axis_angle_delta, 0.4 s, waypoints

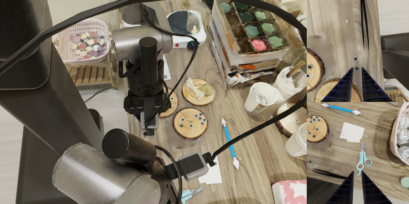R 256 -340 106, 41 11 -90, 26 -97 0, 18. L 229 -140 12, -3 -32 -95, -100 9 0, 20. Camera 201 -418 682, 7 46 -88, 99 -15 0

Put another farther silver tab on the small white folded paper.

right position: 0.0 0.0 0.0; gripper: 2.0
left position: 0.0 0.0 0.0; rotation: -0.46 0.85 -0.26 0.2; gripper: 0.6
